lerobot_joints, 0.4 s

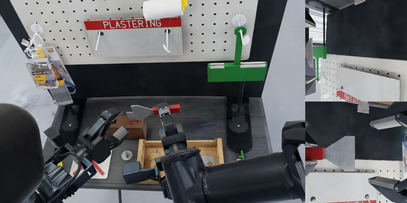R joints -63 -41 115 -116 -10 60 -53, 497 -115 251, 96 29 -3, 2 5 100, 21. L joints -1 23 -37 -101 108 -1 -3, 475 -7 244, 80 -61 1, 0 1 100, 79. Camera 9 -202 883, 63 14 -76, 8 -99 -12
{"right_j1.pos": -63.0, "right_j2.pos": -40.9, "right_j3.pos": 114.6, "right_j4.pos": -115.6, "right_j5.pos": -9.6, "right_j6.pos": 60.3, "right_j7.pos": -53.4, "right_grip.pos": 20, "left_j1.pos": -0.9, "left_j2.pos": 23.4, "left_j3.pos": -37.3, "left_j4.pos": -100.8, "left_j5.pos": 108.0, "left_j6.pos": -1.2, "left_j7.pos": -3.2, "left_grip.pos": 74}

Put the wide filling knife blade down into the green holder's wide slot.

{"right_j1.pos": -79.9, "right_j2.pos": -53.8, "right_j3.pos": 129.8, "right_j4.pos": -119.0, "right_j5.pos": 1.9, "right_j6.pos": 45.2, "right_j7.pos": -42.5, "right_grip.pos": 6, "left_j1.pos": -8.0, "left_j2.pos": 27.5, "left_j3.pos": -37.4, "left_j4.pos": -97.6, "left_j5.pos": 114.6, "left_j6.pos": 9.3, "left_j7.pos": -2.9, "left_grip.pos": 75}
